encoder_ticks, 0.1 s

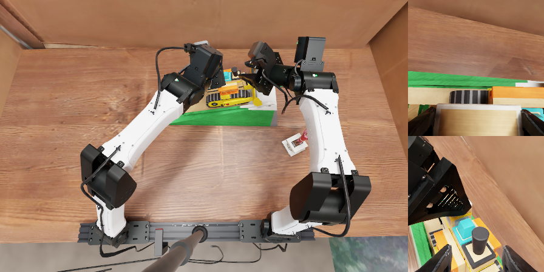R joints -5 101 91 -40 -50 -53, 453 -158 275, 51 71 -49, 86 -48 19, 36. L joints -37 119 111 -37 -13 -37, 480 -54 224, 69 -23 -68, -2 -95 31, 63. Camera 53 -33 850, 33 0 -95, -1 -100 0
1992,3194,3089,1589,1480,1449,36,1629,3397,3313,1623,1895,1622,63

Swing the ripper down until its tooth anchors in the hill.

2009,3227,3080,1626,1510,1491,36,1629,3397,3313,1623,1895,1622,22
